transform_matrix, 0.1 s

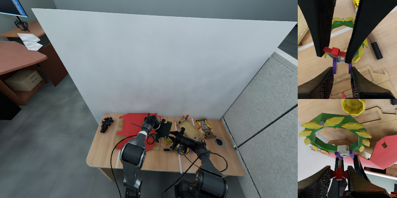R 294 -58 143, 55 66 -51, -83 51 -23, 25. L 307 -23 120, 9 -46 -88, -93 27 -24, 27. Camera -120 79 924, 69 3 -72, 8 -100 3
right matrix: -0.115 -0.827 0.550 0.294 -0.550 0.514 0.658 -0.058 -0.827 -0.227 -0.514 0.143; gripper: 0.025
left matrix: -0.351 -0.932 0.094 0.307 -0.845 0.272 -0.460 -0.023 0.403 -0.241 -0.883 0.120; gripper: 0.027

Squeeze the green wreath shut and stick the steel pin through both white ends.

right matrix: -0.123 -0.830 0.544 0.291 -0.544 0.515 0.662 -0.056 -0.830 -0.214 -0.515 0.141; gripper: 0.012
left matrix: -0.351 -0.932 0.093 0.307 -0.845 0.273 -0.459 -0.023 0.403 -0.240 -0.883 0.120; gripper: 0.014
